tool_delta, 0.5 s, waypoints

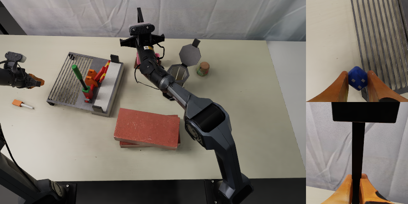R -22 611 587, -20 18 96, 98 0 20, 10. L -422 742 415, 38 85 37, 91 -25 -34, 26. Camera 847, 5 91 41, 100 -5 0

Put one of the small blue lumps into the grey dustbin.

R500500500500500500490 L631619570453544463474
